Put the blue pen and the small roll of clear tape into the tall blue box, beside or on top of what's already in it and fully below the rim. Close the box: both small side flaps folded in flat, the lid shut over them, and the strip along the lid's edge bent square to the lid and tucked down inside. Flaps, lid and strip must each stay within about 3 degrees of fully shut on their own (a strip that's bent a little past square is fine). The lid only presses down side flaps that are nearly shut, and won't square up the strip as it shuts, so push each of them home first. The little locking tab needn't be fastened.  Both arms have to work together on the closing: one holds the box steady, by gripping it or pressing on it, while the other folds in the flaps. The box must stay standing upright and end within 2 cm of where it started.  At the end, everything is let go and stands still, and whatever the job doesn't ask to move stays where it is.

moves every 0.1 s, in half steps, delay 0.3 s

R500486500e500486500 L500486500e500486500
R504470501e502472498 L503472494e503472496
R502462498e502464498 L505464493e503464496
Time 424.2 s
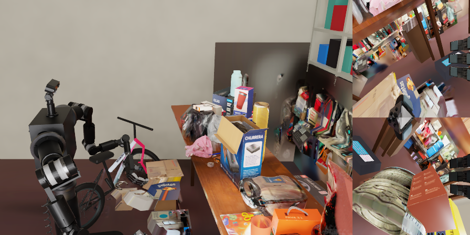C520 R478800558559577525468494594114e370759549 L434809782584531545545506411114e342758781 E500524

R502462498e500464500 L503464494e500464498
R502462500e502464500 L503462496e500464498
R504462501e502464498 L501464496e500466498
R504464499e502466498 L503464494e500466498
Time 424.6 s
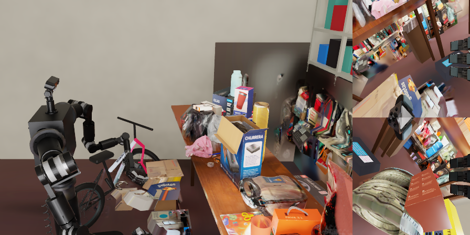C520 R478793558559577525468494595114e370754549 L434803782584531545545506411114e342753781 E500524

R504464499e502464500 L503464494e502466498
R504462501e502464500 L503464496e503464496
R502462500e502464498 L503464496e502464498
R502462500e502464498 L503464496e500464498
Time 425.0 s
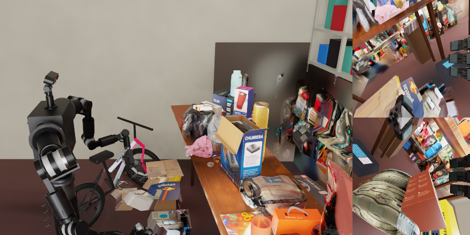C520 R478787558559577525468494595114e370747549 L434796782584531545545506411114e341746781 E500524

R504462501e502464500 L503464496e500464498
R504462499e502464500 L503464494e500464498
R502464500e500464498 L501464494e500466498
R502462500e502464498 L501464496e501466496
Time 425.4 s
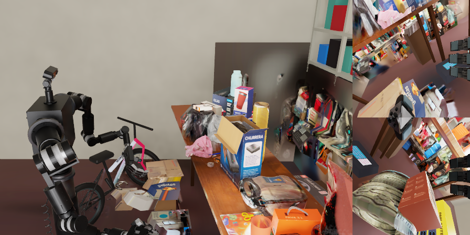C520 R478780558559577525468494594114e370740549 L434789782584531545545506411114e341739781 E500524

R504462499e502464498 L503464496e502464498
R504462499e502464500 L503464496e502464498
R504462499e502464500 L503464494e502464498
R502462500e502464498 L503464494e502464498
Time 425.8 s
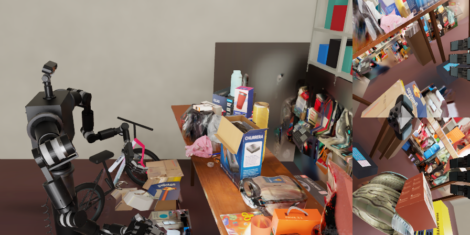C520 R478773558559577525468494595114e370733549 L434782782584531545545506411114e341732781 E500524

R502464500e502464498 L503464496e502466498
R504464499e502466500 L503464496e502466498
R504462499e502464500 L503464496e500464498
R502462500e502464498 L503464494e500464498
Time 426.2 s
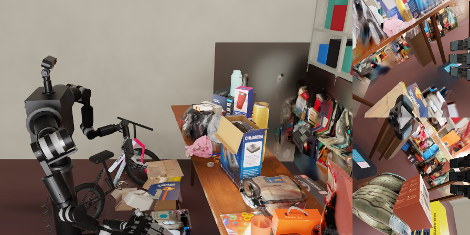C520 R478766558559577525468494595114e370726549 L434775782584531545545506411114e341725781 E500524

R502462500e502464498 L503464494e500466498
R504462501e502464500 L501464496e501466496
R504462499e502464500 L501464496e501464496
R504462499e502464498 L503464494e502464498
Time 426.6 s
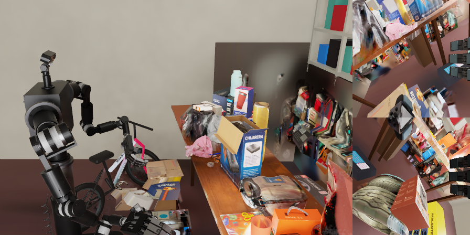C520 R478759558559577525468494595114e370719549 L434768782584531545545506411114e341718781 E500524

R502462500e502464498 L503464494e502464498
R502462500e502464500 L503464496e502466498
R504476499e502478500 L503478496e502480498
R504490499e502492500 L503492496e500494498
